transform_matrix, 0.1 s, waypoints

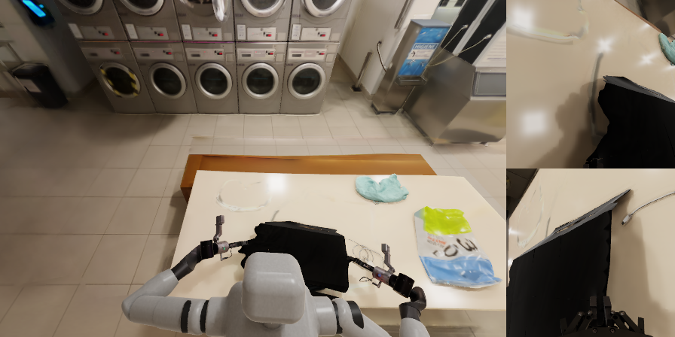R 298 -473 144, 64 49 -60, -16 -67 -72, 9. L 378 108 146, 41 -61 -67, -12 -77 63, 10. Camera -88 53 1289, 67 0 -74, 0 -100 0
right matrix: 0.752 -0.162 0.638 0.298 -0.558 -0.672 0.487 -0.473 0.350 -0.722 -0.596 0.144; gripper: 0.009
left matrix: 0.902 -0.122 0.414 0.378 0.178 -0.768 -0.615 0.108 0.393 0.628 -0.671 0.146; gripper: 0.010

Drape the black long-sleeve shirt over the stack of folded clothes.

right matrix: 0.755 -0.164 0.635 0.297 -0.556 -0.674 0.487 -0.473 0.348 -0.721 -0.600 0.145; gripper: 0.000
left matrix: 0.901 -0.121 0.416 0.379 0.180 -0.768 -0.614 0.108 0.394 0.629 -0.671 0.148; gripper: 0.000
